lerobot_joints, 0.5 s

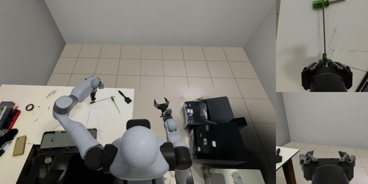R joints -75 78 29 116 12 -24 -6, 541 -205 123, 96 14 -23, 14 -99 0, 90. L joints 143 48 -86 -64 -17 37 70, 560 407 67, -7 24 -97, -96 -29 0, 14. Camera -142 3 1266, 55 -1 -83, -4 -100 -1
{"right_j1.pos": -75.4, "right_j2.pos": 77.6, "right_j3.pos": 28.9, "right_j4.pos": 116.1, "right_j5.pos": 12.1, "right_j6.pos": -24.4, "right_j7.pos": -5.7, "right_grip.pos": 100, "left_j1.pos": 143.5, "left_j2.pos": 48.3, "left_j3.pos": -86.3, "left_j4.pos": -64.0, "left_j5.pos": -17.3, "left_j6.pos": 37.0, "left_j7.pos": 70.0, "left_grip.pos": 16}

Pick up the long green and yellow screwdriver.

{"right_j1.pos": -75.4, "right_j2.pos": 77.6, "right_j3.pos": 28.9, "right_j4.pos": 116.1, "right_j5.pos": 12.1, "right_j6.pos": -24.4, "right_j7.pos": -5.7, "right_grip.pos": 100, "left_j1.pos": 136.4, "left_j2.pos": 59.8, "left_j3.pos": -56.5, "left_j4.pos": -56.6, "left_j5.pos": -61.5, "left_j6.pos": 42.0, "left_j7.pos": 55.0, "left_grip.pos": 0}
